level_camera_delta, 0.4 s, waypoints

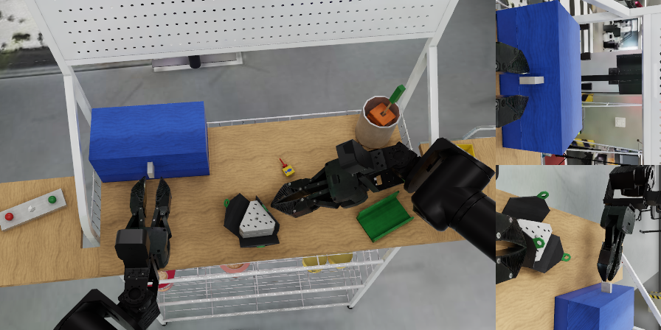R 59 942 369, -86 49 -12, -13 0 99, 0. L -184 927 409, -2 19 98, 100 1 2, 25. Camera 1100, 0 90 43, 100 0 0

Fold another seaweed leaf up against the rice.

R500500500500500500500 L521503485496526504475
